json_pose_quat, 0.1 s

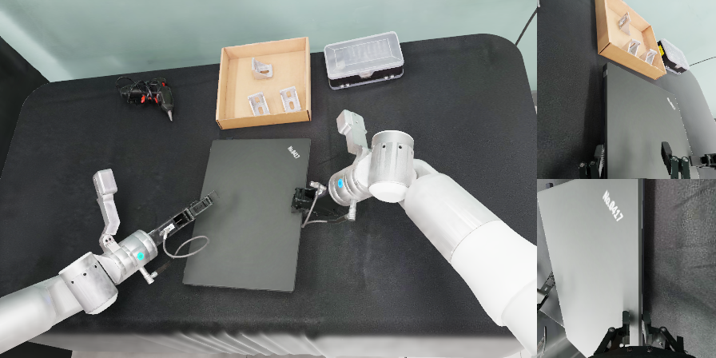R 474 -92 51, 10 62 -78, -11 -77 -63, 15. L 490 99 65, 73 -52 -45, -7 -71 70, 70. Camera 136 -222 873, 43 21 -88, 4 -98 -21
{"right": {"position": [0.474, -0.092, 0.051], "rotation": [0.333, -0.940, 0.069, -0.029], "gripper": 0.015}, "left": {"position": [0.490, 0.099, 0.065], "rotation": [0.359, 0.844, 0.118, 0.380], "gripper": 0.070}}

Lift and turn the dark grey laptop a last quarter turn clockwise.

{"right": {"position": [0.448, -0.087, 0.053], "rotation": [0.339, -0.930, 0.135, -0.052], "gripper": 0.009}, "left": {"position": [0.494, 0.086, 0.070], "rotation": [0.397, 0.847, 0.049, 0.352]}}
